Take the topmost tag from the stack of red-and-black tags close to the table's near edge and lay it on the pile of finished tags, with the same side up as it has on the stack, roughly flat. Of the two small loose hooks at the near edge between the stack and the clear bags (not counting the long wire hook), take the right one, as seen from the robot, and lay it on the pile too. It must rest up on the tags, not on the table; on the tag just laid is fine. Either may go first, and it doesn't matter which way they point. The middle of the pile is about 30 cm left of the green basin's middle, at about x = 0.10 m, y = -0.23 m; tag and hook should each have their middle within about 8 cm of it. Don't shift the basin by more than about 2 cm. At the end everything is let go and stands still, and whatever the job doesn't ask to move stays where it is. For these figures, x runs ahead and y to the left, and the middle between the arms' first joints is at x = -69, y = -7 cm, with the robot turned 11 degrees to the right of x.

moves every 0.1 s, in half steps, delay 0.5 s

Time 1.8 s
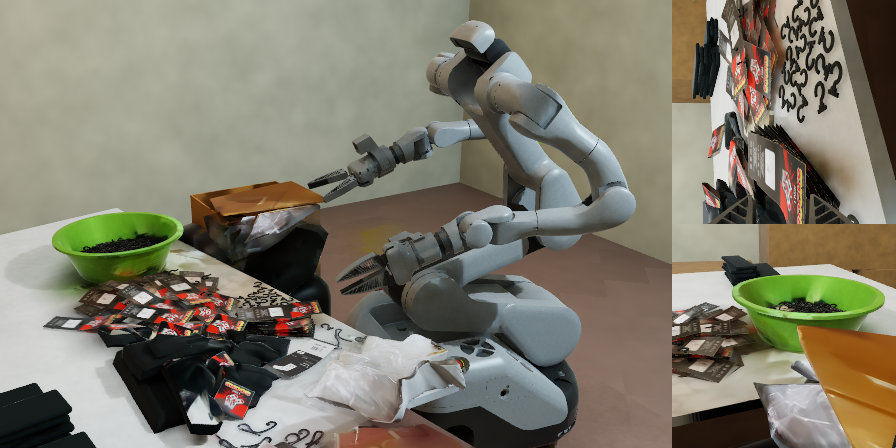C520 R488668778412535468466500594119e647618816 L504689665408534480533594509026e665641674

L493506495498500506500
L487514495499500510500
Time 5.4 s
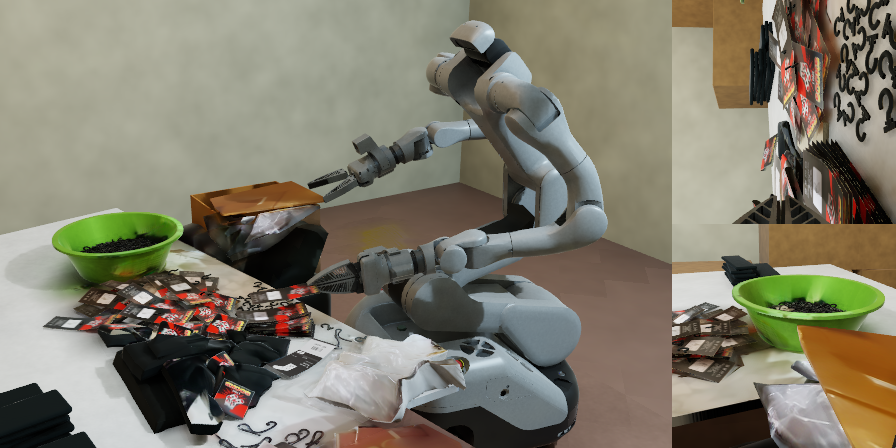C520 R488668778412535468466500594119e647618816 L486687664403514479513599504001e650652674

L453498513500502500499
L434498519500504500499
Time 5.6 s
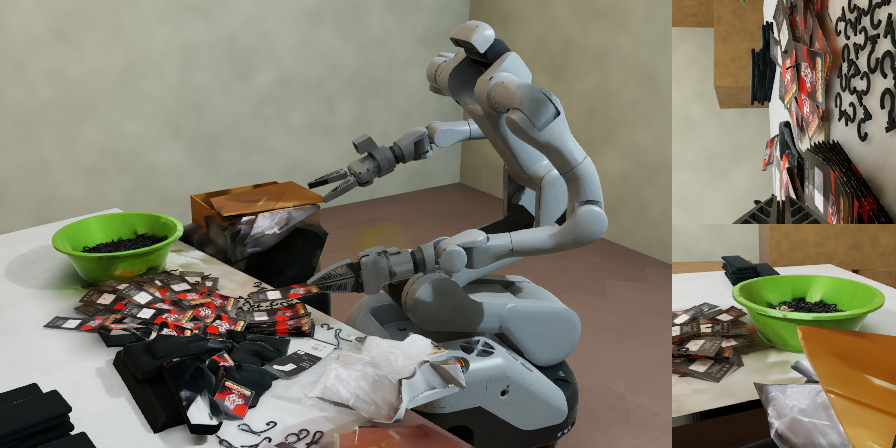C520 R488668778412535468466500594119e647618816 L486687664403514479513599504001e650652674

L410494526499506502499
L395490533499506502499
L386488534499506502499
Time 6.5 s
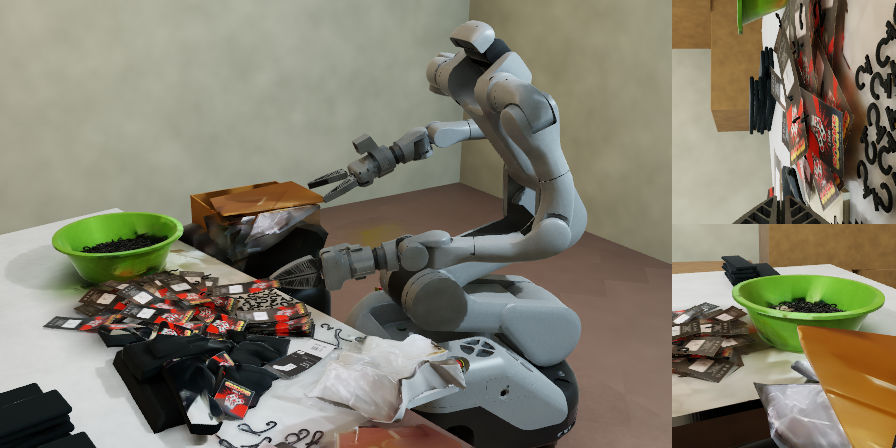C520 R488668778412535468466500594119e647618816 L458688675402514484514599502001e624662675

L413494529501504503499
L433502523
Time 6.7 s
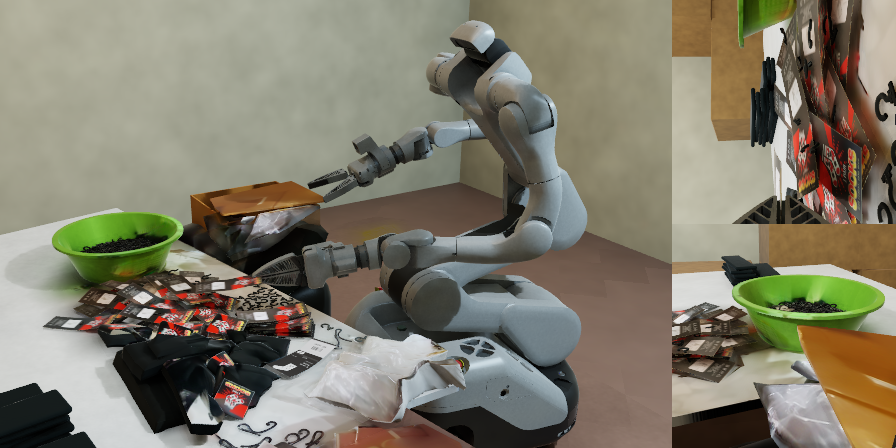C520 R488668778412535468466500594119e647618816 L447688678402514486514599502001e614663676

L447508519
L460512516
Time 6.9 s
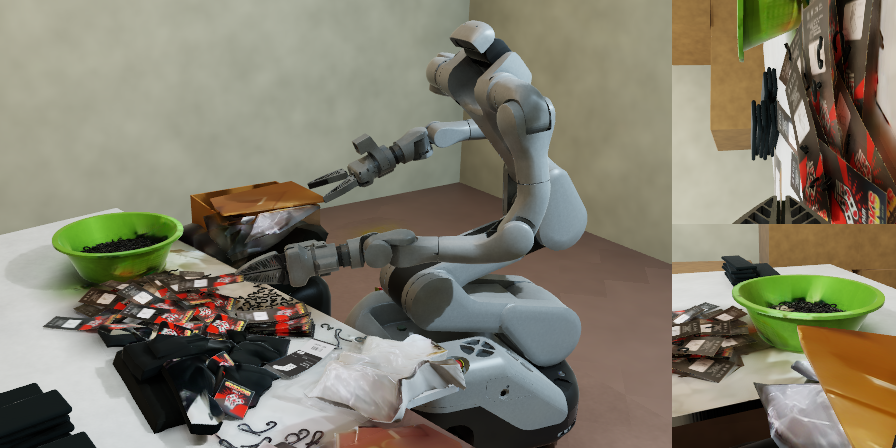C520 R488668778412535468466500594119e647618816 L436688682402514488514599502001e604663677

L471512511
L480508508
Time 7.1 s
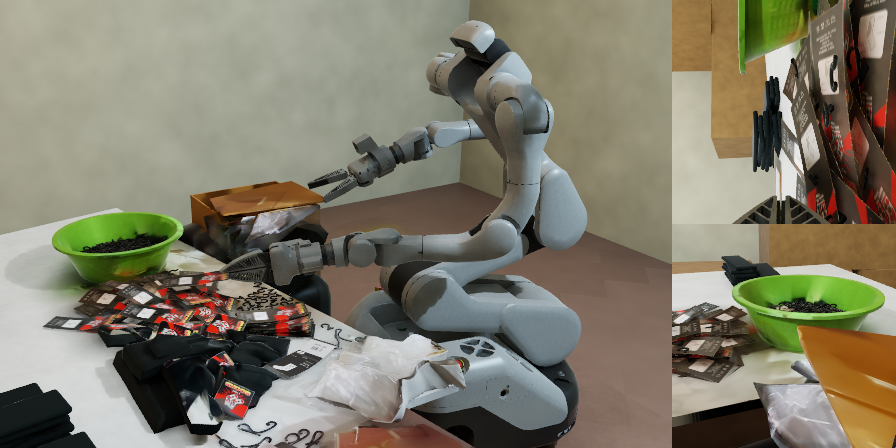C520 R488668778412535468466500594119e647618816 L428688684402514489513599501001e595662678

L487504508
L492502506
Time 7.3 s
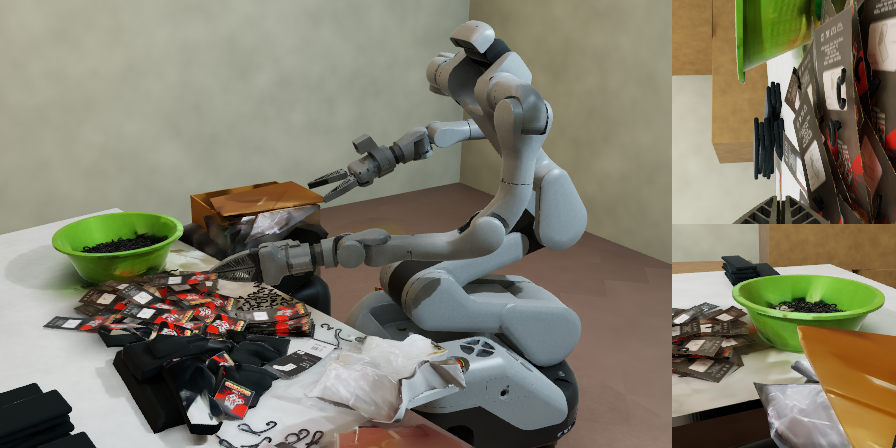C520 R488668778412535468466500594119e647618816 L423690686401513490513599501001e589661679

L495502502
L497500501503500499521
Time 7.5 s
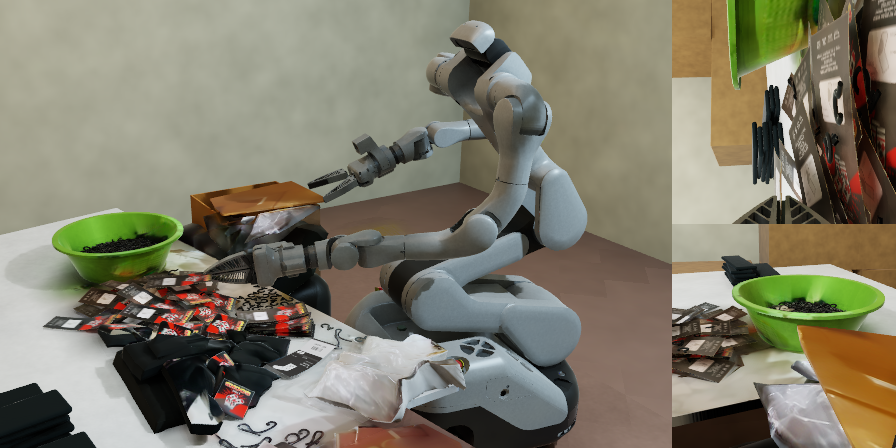C520 R488668778412535468466500594119e647618816 L420691687401513490513599501001e586660680

L497500501503500499521
L497498501502500501515
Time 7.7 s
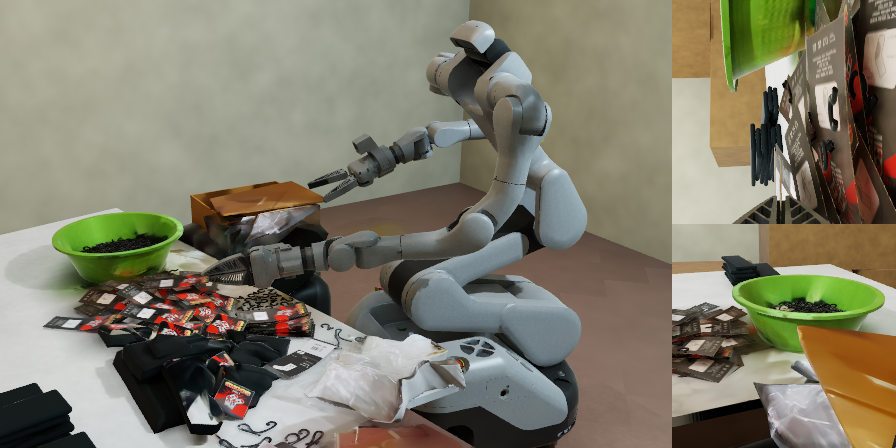C520 R488668778412535468466500594119e647618816 L419692688401513490513599501001e584659680

hold
hold
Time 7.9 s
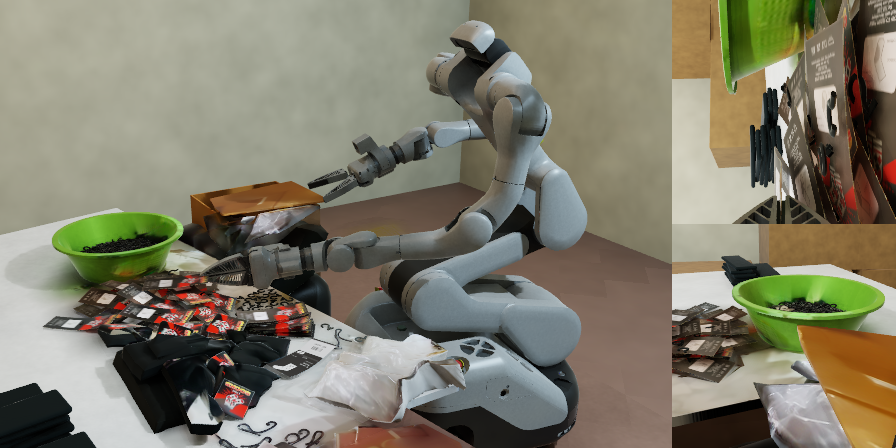C520 R488668778412535468466500594119e647618816 L419692688401513490513599501001e584659680

hold
hold
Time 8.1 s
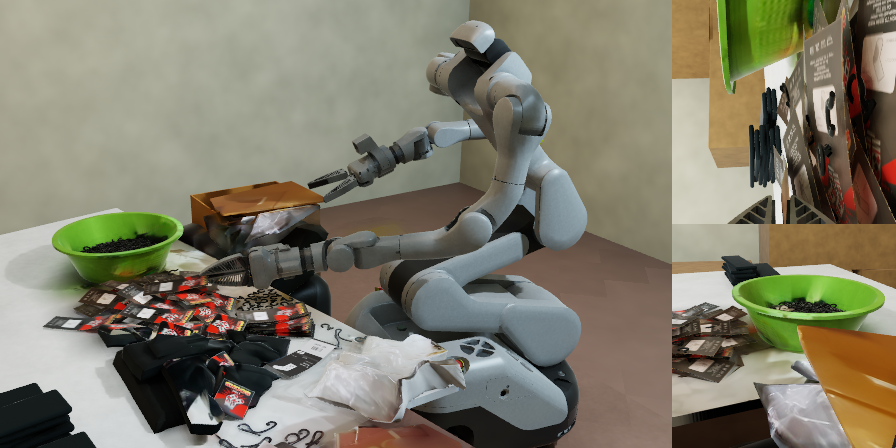C520 R488668778412535468466500594119e647618816 L419692688401513490513599501019e584659680

hold
hold
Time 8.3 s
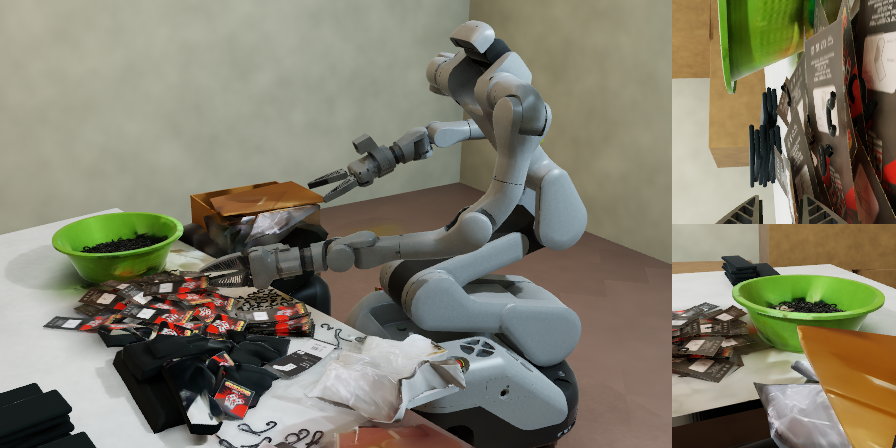C520 R488668778412535468466500594119e647618816 L419692688401513490513599501021e584659680

hold
hold
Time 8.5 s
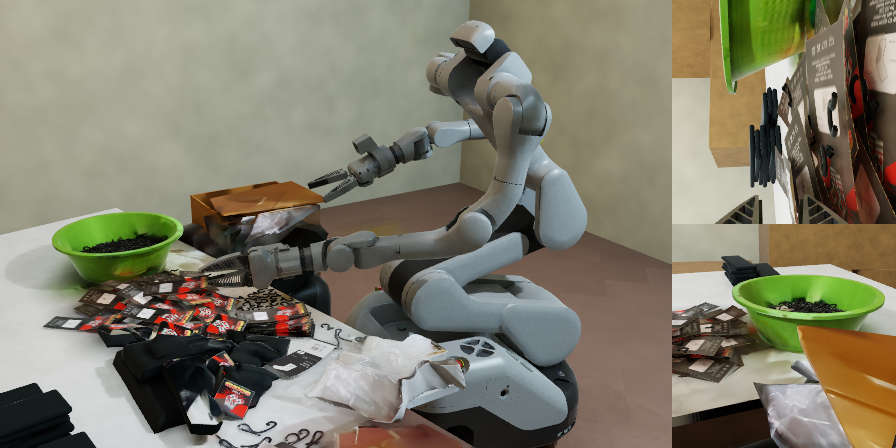C520 R488668778412535468466500594119e647618816 L419692688401513490513599502021e584659680

L508500501
L516500502
L538504501499502497500
L553506500498502495500
L563500495490510486500
L569494486484518479500
L569482473478524471500
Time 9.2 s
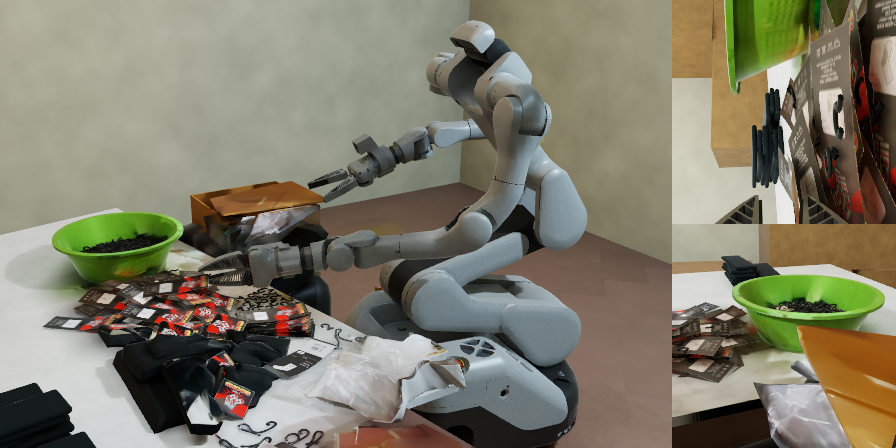C520 R488668778412535468466500594119e647618816 L419691688401512490512599502021e585660680

L568482471475530463500
L565480466472534465506
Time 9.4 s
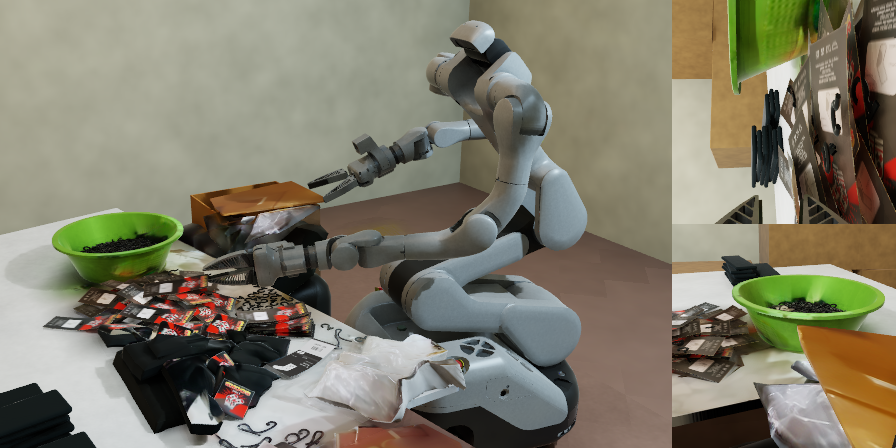C520 R488668778412535468466500594119e647618816 L424691688401514491514599502021e590661678

L562482463472534465506
L563488461471534462509
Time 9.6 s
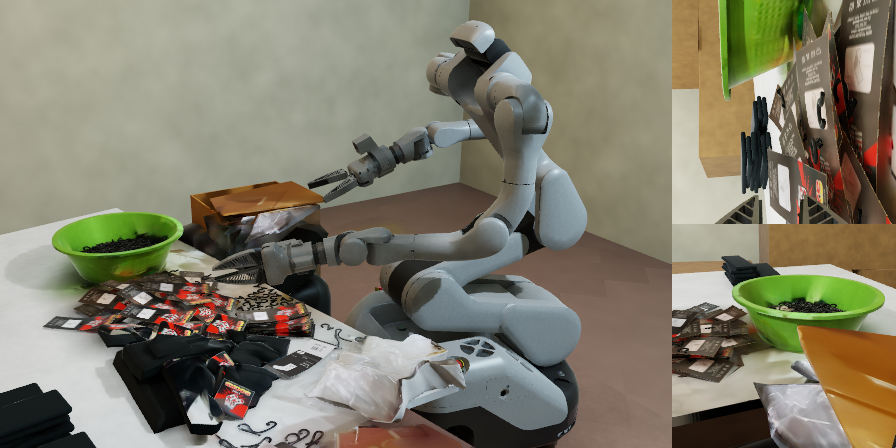C520 R488668778412535468466500594119e647618816 L430690687402521496521598496021e597661673

L559492459470534464506
L558492455470534464509
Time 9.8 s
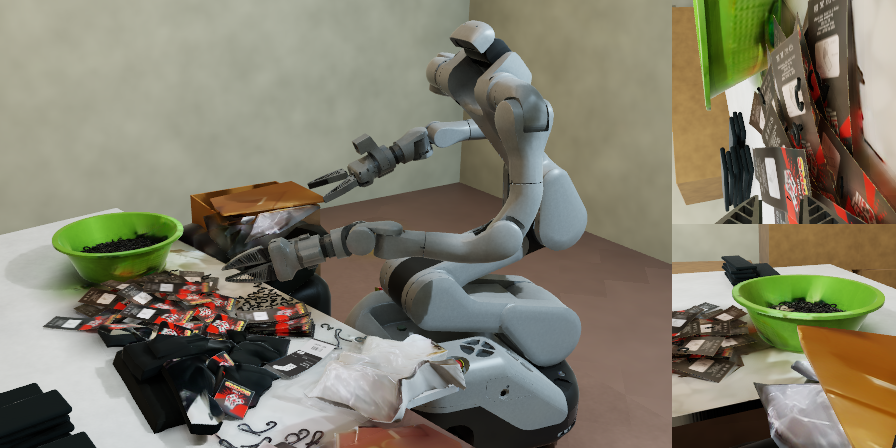C520 R488668778412535468466500594119e647618816 L438689685406534504534593487021e601658664

L558492450470534464507
L555490447470532464508
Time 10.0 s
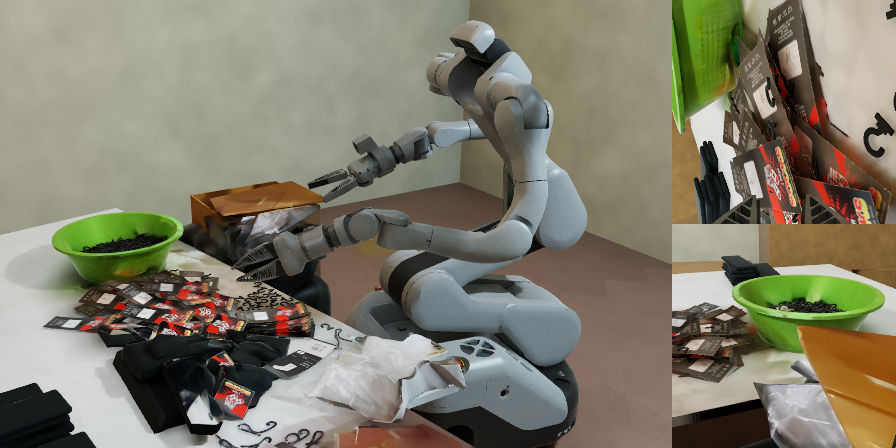C520 R488668778412535468466500594119e647618816 L444688682413547512543586474026e602653654

L555490447470532464505
L555486445470532466500e434388451
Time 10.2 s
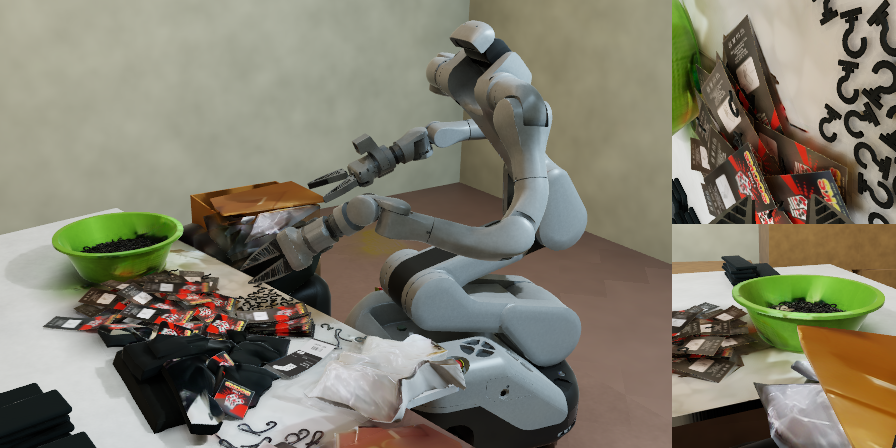C520 R488668778412535468466500594119e647618816 L451688679422560518551577461031e600646645

L557484442472532467500e435346443
L553476423470528466500
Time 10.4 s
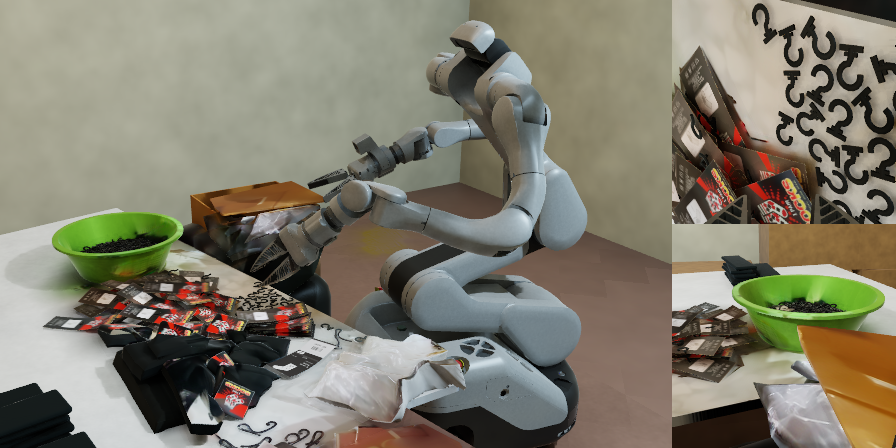C520 R488668778412535468466500594119e647618816 L458689676434572521555565447037e595638639

L543464414468528470500
L536458423471528473500
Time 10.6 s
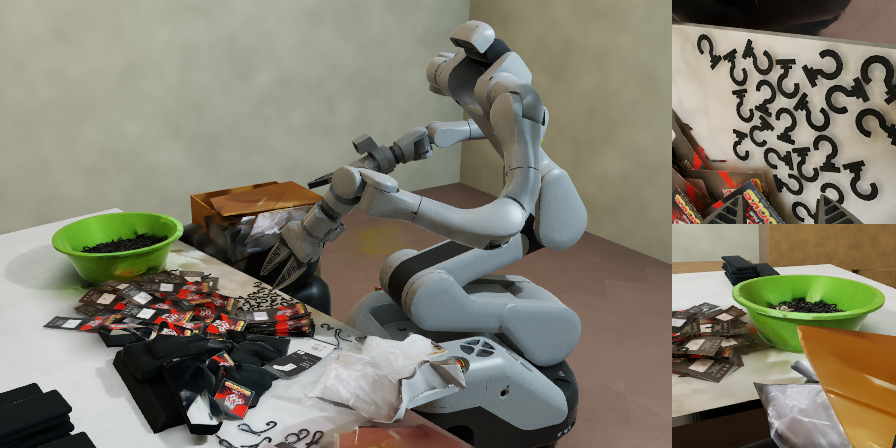C520 R488668778412535468466500594119e647618816 L465689672448583521556551435041e588629634

L534460434473526474500e426360523
L524472445478520484500
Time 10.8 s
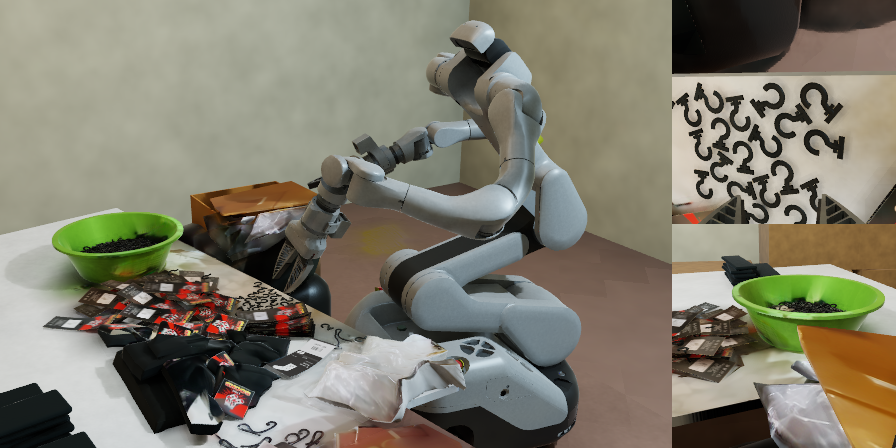C520 R488668778412535468466500594119e647618816 L474692672465591520552537423041e581616630

L517484457486516491500
L533524472493510491500
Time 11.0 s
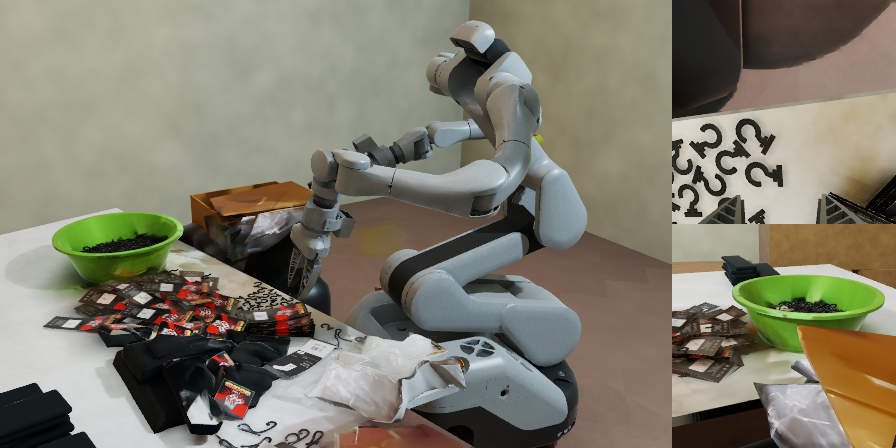C520 R488668778412535468466500594119e647618816 L482693666481597514547522415041e574601628

L527534478
L522538485e508492494
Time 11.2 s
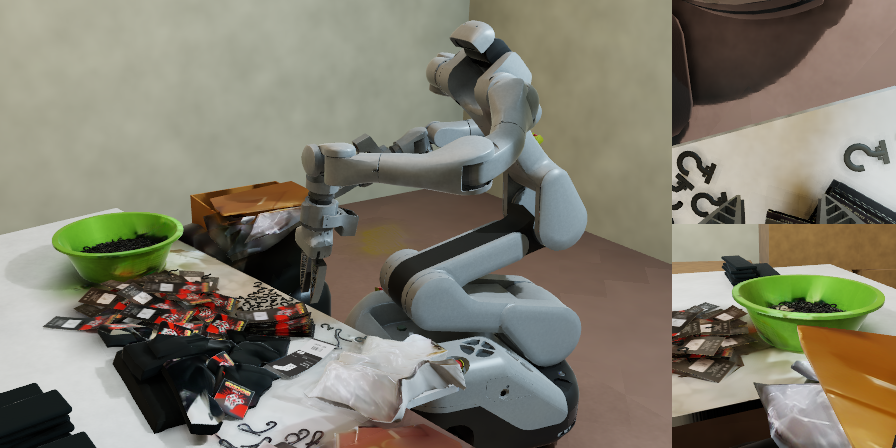C520 R488668778412535468466500594119e647618816 L490693659495600506541508409041e567589629

L519538490e503486499
L495518490
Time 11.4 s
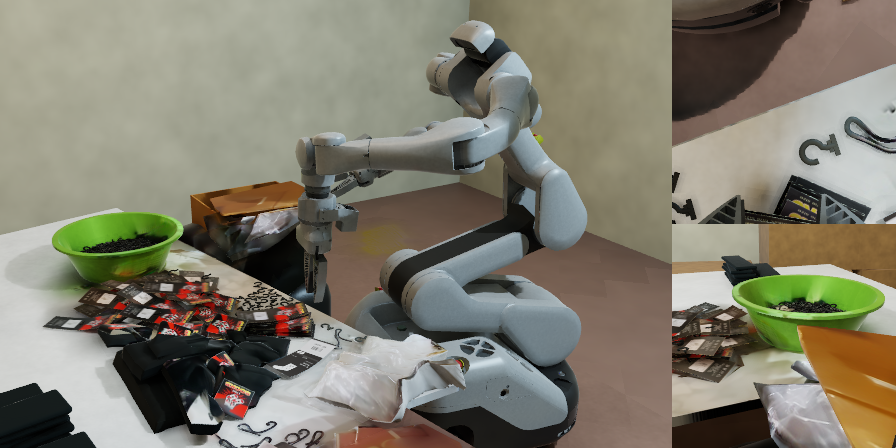C520 R488668778412535468466500594119e647618816 L491691655499600501535502406041e564584630

L494518492
L500522494
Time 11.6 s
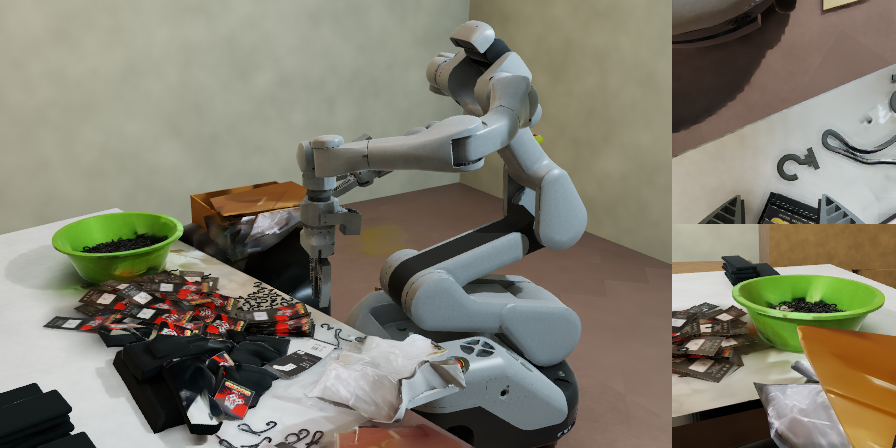C520 R488668778412535468466500594119e647618816 L493694653499600500534500406041e564583630

L501524496e489488507
L501520498e489482507
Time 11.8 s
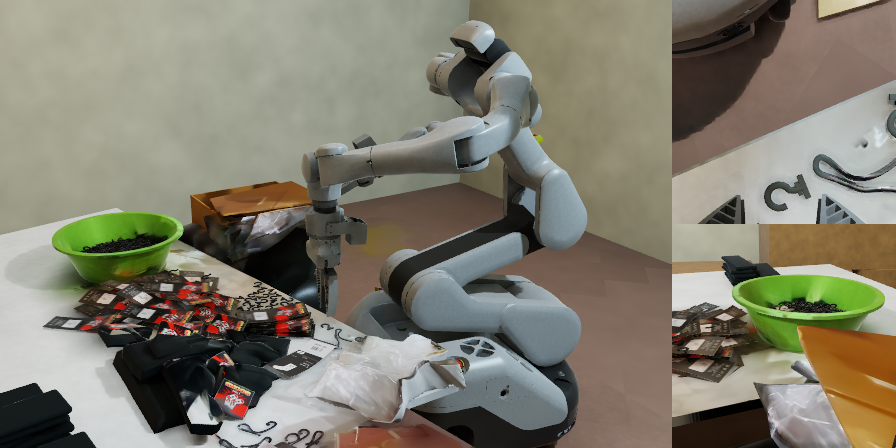C520 R488668778412535468466500594119e647618816 L496699653501600501533500406041e564583630

L486500493
L492500493
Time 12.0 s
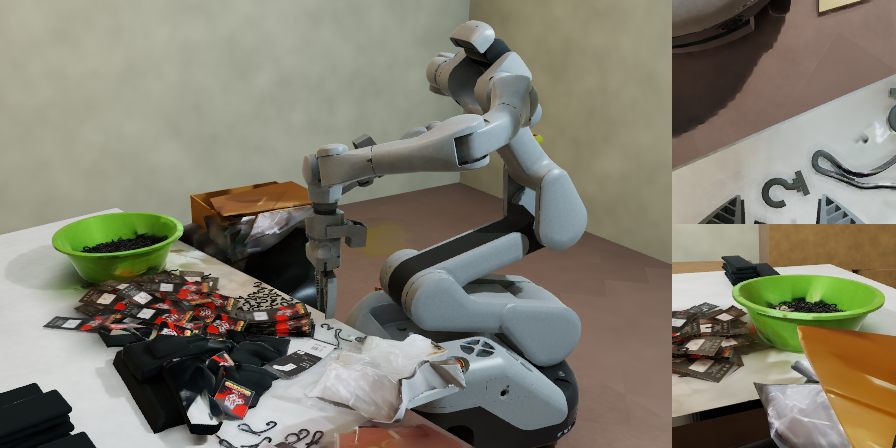C520 R488668778412535468466500594119e647618816 L495700652500600500534500406041e564583630

L499502496
L499502496
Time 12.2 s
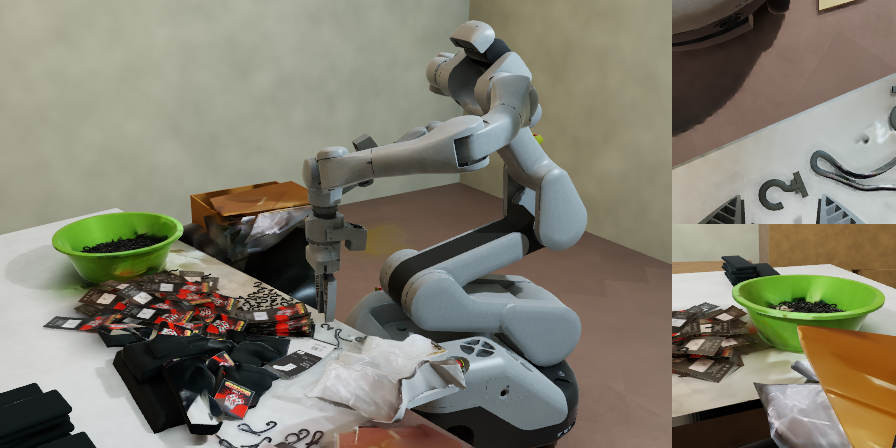C520 R488668778412535468466500594119e647618816 L498704653501600501534500406041e563582631

L499502496
L499500496
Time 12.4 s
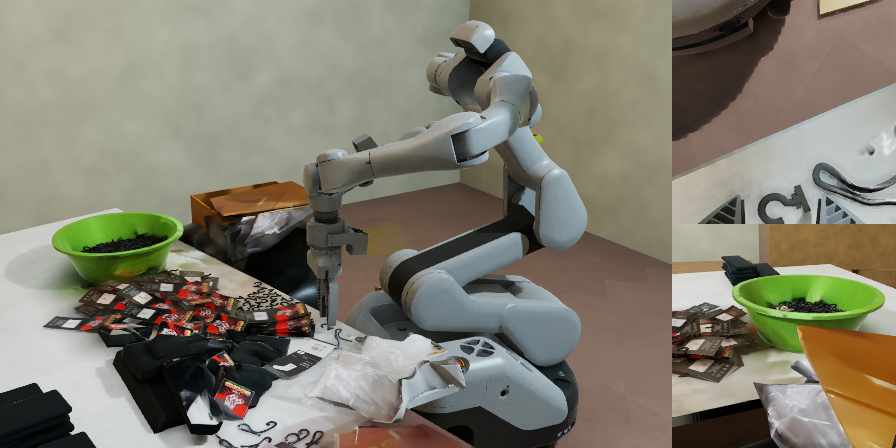C520 R488668778412535468466500594119e647618816 L496704653500600501534501406041e563581631

hold
hold
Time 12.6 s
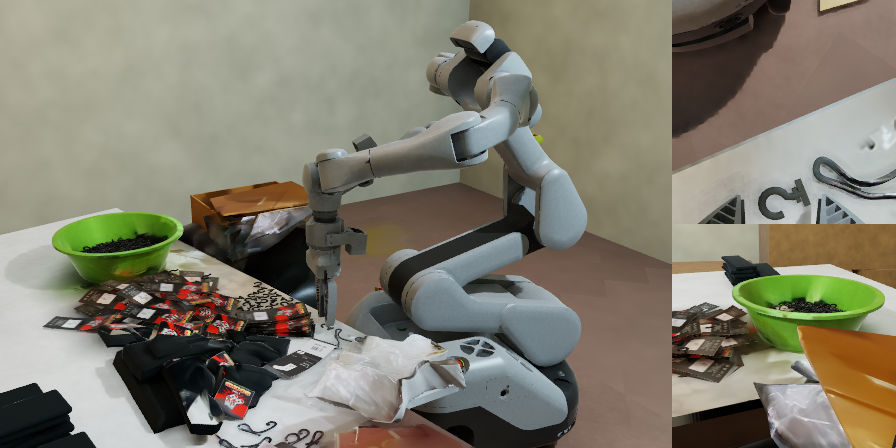C520 R488668778412535468466500594119e647618816 L496704652500600501534501406041e563581631

L497504497
L495508496
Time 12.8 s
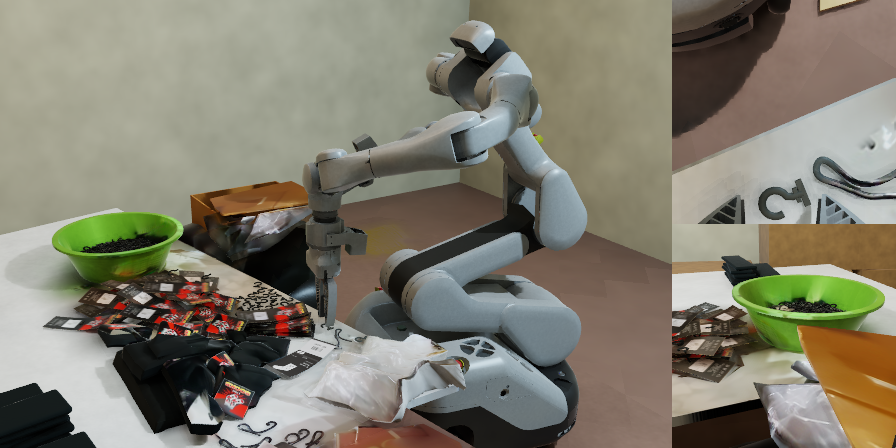C520 R488668778412535468466500594119e647618816 L496704652500600500534500406041e563581631

L496508499
L502510501
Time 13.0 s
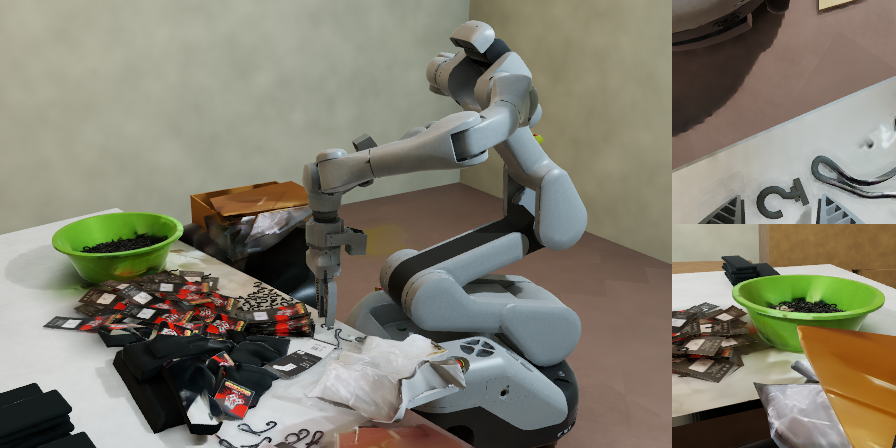C520 R488668778412535468466500594119e647618816 L496704652500600500534500406041e562581631

L504510501e494490504
L503508503e494488504
L489498500
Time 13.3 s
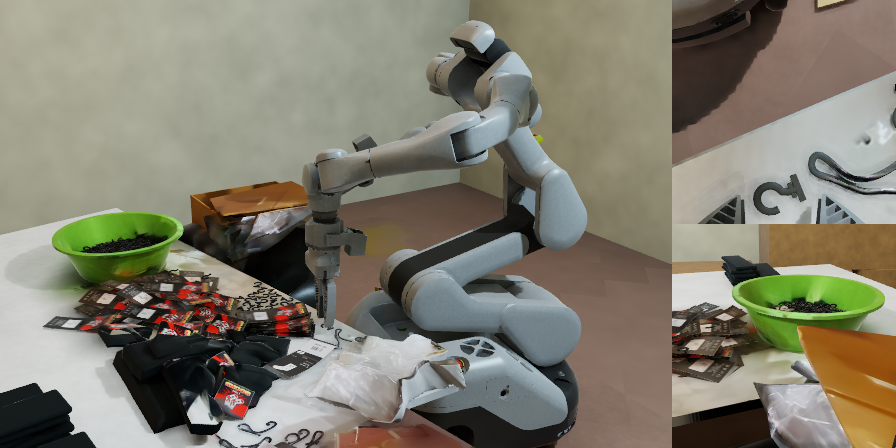C520 R488668778412535468466500594119e647618816 L495704651499600499534500406041e562581632

L496506501
L500506500
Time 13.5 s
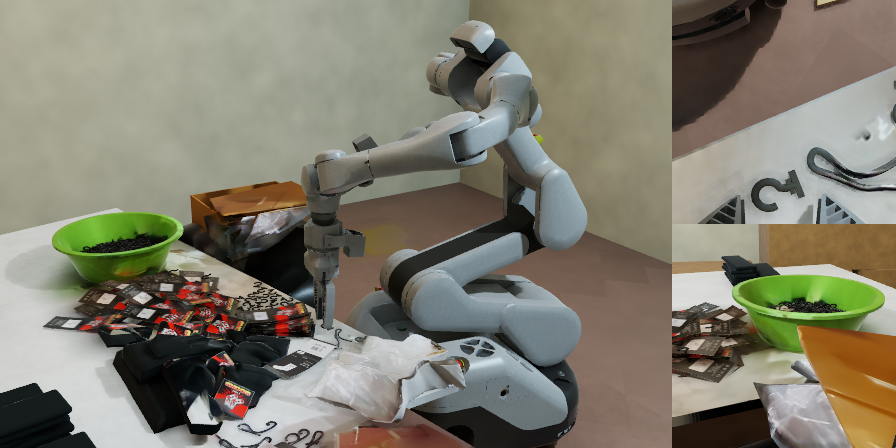C520 R488668778412535468466500594119e647618816 L495705651499600499534500406041e562581632

L501504503
L501504503
